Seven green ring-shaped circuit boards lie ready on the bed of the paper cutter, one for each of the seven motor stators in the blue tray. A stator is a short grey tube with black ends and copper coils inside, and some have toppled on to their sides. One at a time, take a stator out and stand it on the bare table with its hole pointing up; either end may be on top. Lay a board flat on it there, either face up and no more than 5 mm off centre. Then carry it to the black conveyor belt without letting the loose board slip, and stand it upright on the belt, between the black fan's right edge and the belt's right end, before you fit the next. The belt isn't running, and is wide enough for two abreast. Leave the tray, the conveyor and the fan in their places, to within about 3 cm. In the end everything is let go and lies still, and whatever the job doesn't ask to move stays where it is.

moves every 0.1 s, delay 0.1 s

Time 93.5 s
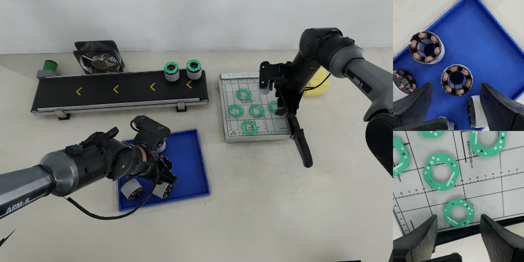C563 R561649344496600501516500599052 L478651299517595527586499448060

R498511500497498499500 L506517508
R498509499 L505509506
R499507498 L504505505
R499505498 L503502503
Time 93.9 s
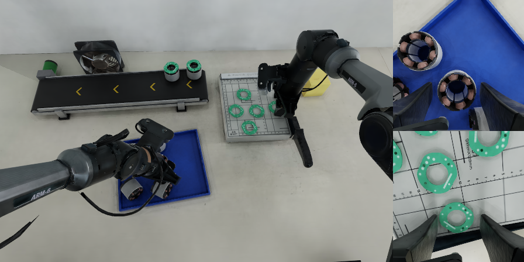C563 R561651344496600500516501599052 L479655301517595527586499448060

R499505498 L502502503
R499505498 L502502503
R499505498 L502502503
R499504498 L502501502
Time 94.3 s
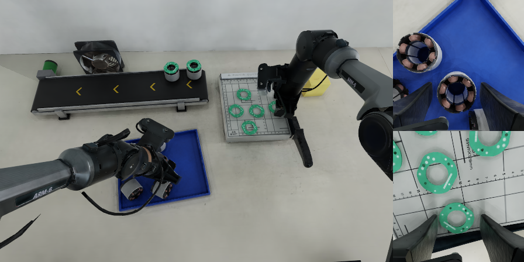C563 R561651344496600499516501599052 L479656301517595527586499448060

R499504498
R499503498499499500483 L500500501500501500477
R500503498499500500483 L500501500500501500477
R500503500500500500491 L500501500500500500489
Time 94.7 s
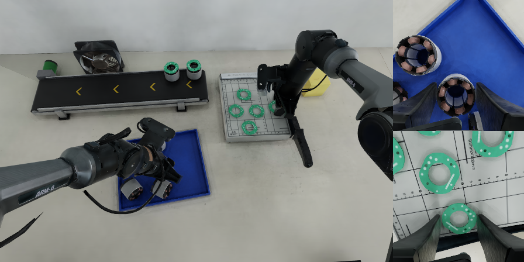C563 R561651344496600498515502599044 L480656302517595527585499448046

R500503501500500500494 L500500499500500500494
R500503500500500500494 L500500500500500500494
R501502500500500500494 L500501500500500500494
R500498500501500500504 L499494500500500500504
R500493500 L499488500
R500483500504500500500 L499473499
R500473500506500501500 L500458500
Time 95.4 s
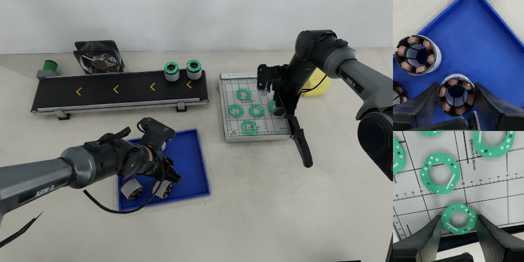C563 R561651343496600498515502599043 L479655301517595526585499448043

R500470501506500501500 L501457502
R500469504507500501500 L501463503
R500477503505500501500 L500477501
R500484502504500500500 L499486501
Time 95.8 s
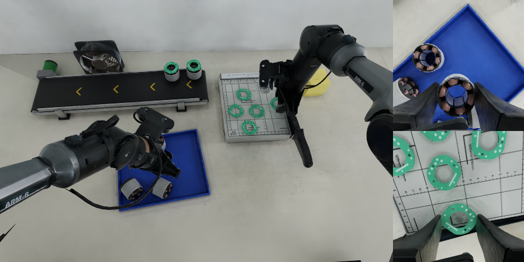C563 R561645343496600502514498599043 L480644302517595525585499447043

R500488501 L499491501
R500489501 L500491502
R500488502 L500491502
R500488502503501501500 L500491502
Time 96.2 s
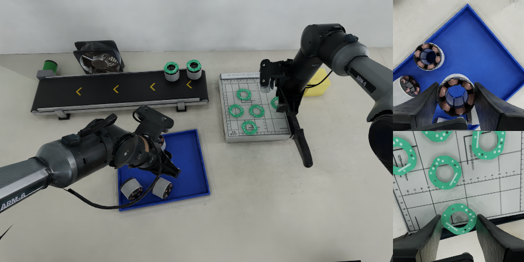C563 R561645343496600502514498599043 L480644301517595525585499447043

R500490502 L500493502
R500495501 L500495502
L500498501
hold
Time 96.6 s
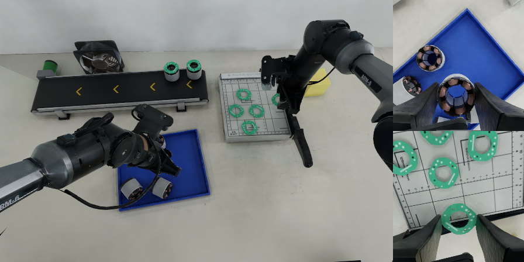C563 R561643344495600505514496599043 L480642302517595526585499448043

hold
hold
L506501496500502501500
L513502491500505500500
L524503482500509500500
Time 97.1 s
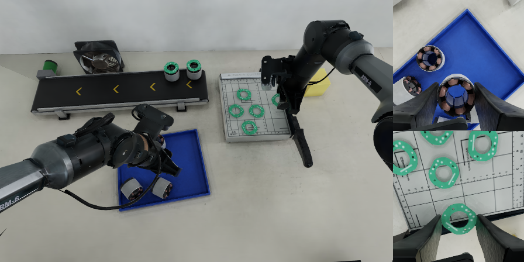C563 R561643343495600505514496599043 L481642301517595526584499446043

L532505476500512500500
L535506474500513500500
L535508473500513500500
L535509474500513500500
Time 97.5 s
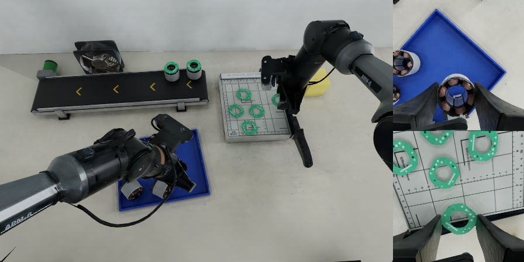C563 R561643343495600505514496599043 L492642293521595524576499435043

L536510474500514500500
L528508481500510500500
L528507481500510500500
L531508479500511500500
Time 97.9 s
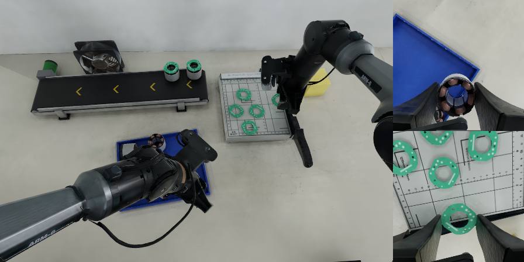C563 R561643343495600505514496599043 L501644287523595521568499427043

L536509475500513500500
L528508480500510500500
L528508480500510500500
L530508478500510500500
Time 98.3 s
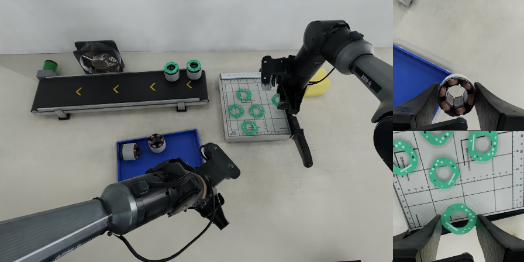C563 R561643343495600505514496599043 L511646279526595517558499419043

L535509475500512500500
L526508481500509500500
L525511480500508501500
L527513478500509501500
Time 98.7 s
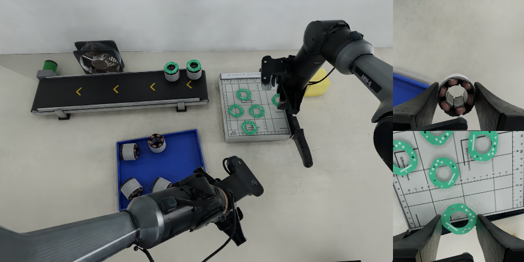C563 R561643343495600505514496599043 L520647274528595515550499413043

L525513479500509501500
L520518483499507501500
L515522487500505501500
L509522492500503500500
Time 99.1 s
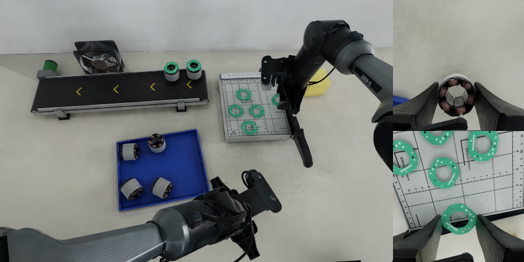C563 R561643343495600505514496599043 L528652268528595512542499409043

L506518495
L503514498
L501514497
L499512497
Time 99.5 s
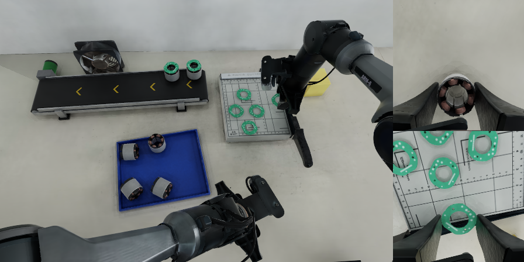C563 R561643343495600505514496599043 L530655268530595513541499409043

L498510497
L498508497
L498507496
R498499494500501500500 L498507496499501501515
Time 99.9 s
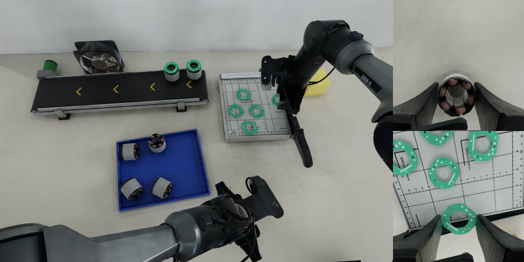C563 R561643343495600505514496599043 L530656268529595513541499409043

R496500487500503500500 L499506497499501501515
R491500475499507500500 L497498498500501500509
R487500467499509500500 L495492497
R487500467499509500500 L494489497500500499500
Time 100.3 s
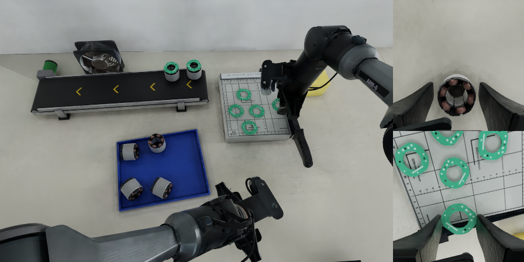C563 R559642336495600504520497598043 L530656267530595513541500409057

R487500466500509500500 L486482493501500496500
R487500465500510499500 L476478489502500495500
R487500463500510499500 L471476487502500493500
R487500463499509499500 L467482486502500492500
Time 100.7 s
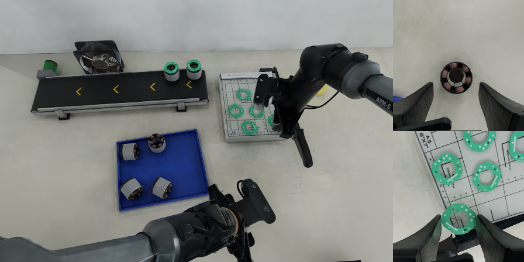C563 R554642323495600503531498595043 L523650264534593515541499409057

R488500464499508499500 L464489485503500491500
R489501464500507499500 L461494485503500491500
R493501474500505499500 L471496490502499493500
R492501473500505499500 L471495490503499493500
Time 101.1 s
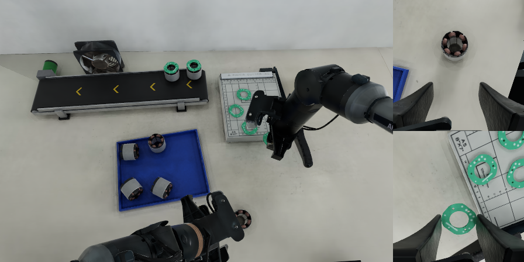C563 R550642310495600502538500592043 L512647258543589517540499408057

R491500469500505499500 L468494489503499493500
R489500463500506498500 L462495487503499492500
R493501475500503498500 L473497491502499495500
R493501475500503499500 L482497495502500496500
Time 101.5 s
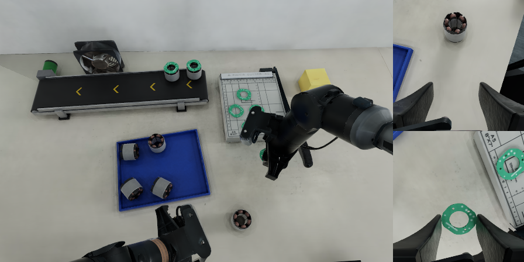C563 R546641299496600502544500590043 L501646254549585521540499408057

R491501471500502499500 L487497496502500496500
R489501464500503499500 L486497496502500496500
R487501461 L489498497
R488501461499502498500 L494499499
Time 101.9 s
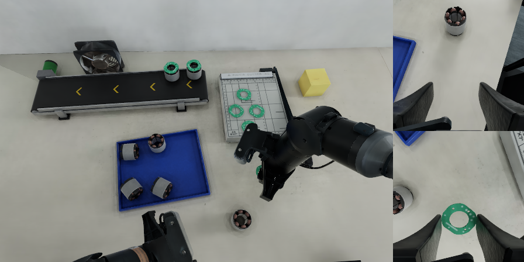C563 R543641289496600502546501589043 L497645252552583522540500408057

R488501463 L498499500
R493501476
R495501479500499499500
R495501480 L498500501
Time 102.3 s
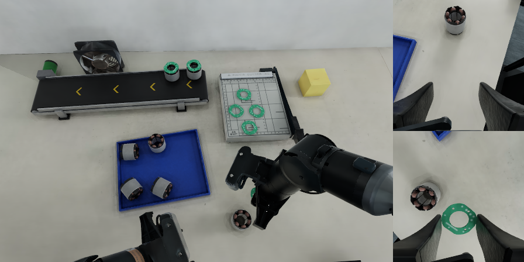C563 R539641277496600500547501588043 L497645252552582522539500408057

R495501480
R495501483
R496501487500499498500
R497501490
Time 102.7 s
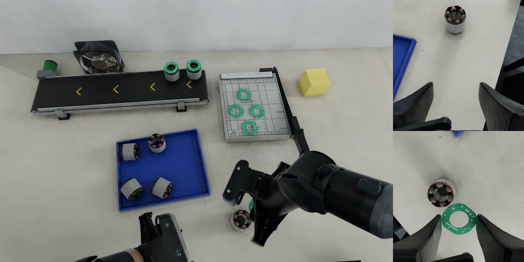C563 R537641270496600500546502589043 L497645252552582522540500408057

R500501494
R501501495
R501501494500498498500
R501501493
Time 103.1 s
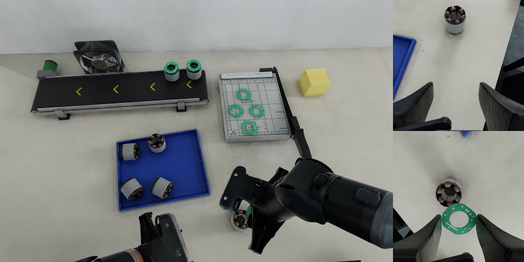C563 R536641268496600500546502589043 L497645252552582522540500408057

R501501493
R501501494
R502501496
R503501499
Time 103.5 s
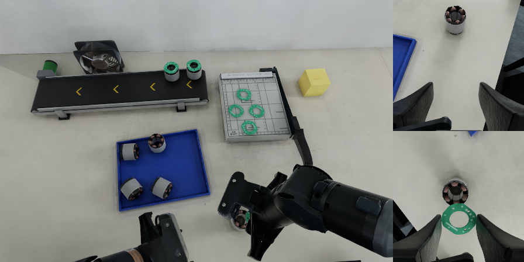C563 R535641265496600500545502589043 L497645252552582522540500408057

R503501500
R503501500
R503501501
R504501501
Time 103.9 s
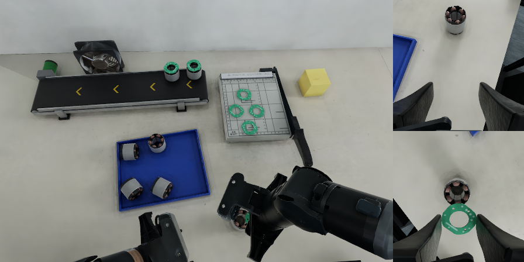C563 R535641265496600500545502589043 L497645252552582522540500408057

R503501501
R502501500
hold
hold
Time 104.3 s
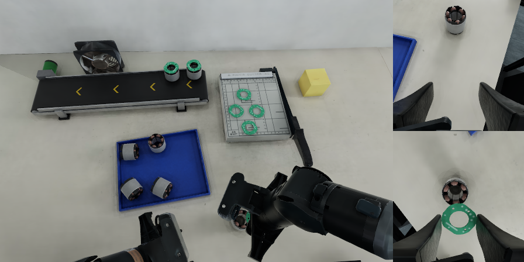C563 R535641266497600501545501589043 L497645252552582522540500408057

hold
R495505501
R490510502
R485514504
R481515507
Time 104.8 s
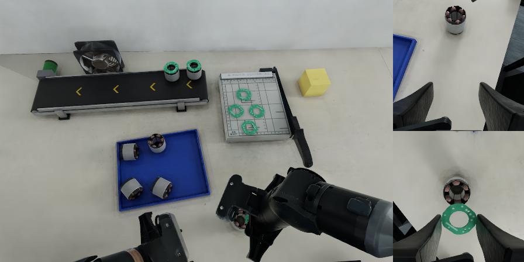C563 R535644265500600499545501590043 L497645252552582522540500408057

R483511508
R486507507502500502500
R491505505
R493504505
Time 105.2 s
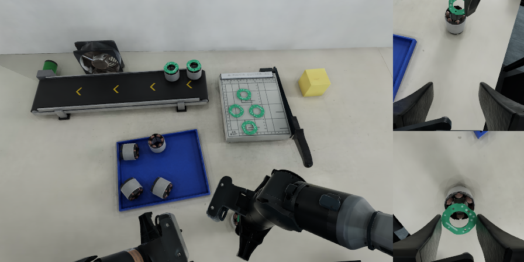C563 R532647265500600499545501589043 L497645252552582522540500408057

R494505505
R495505504
R496505503
R497504502
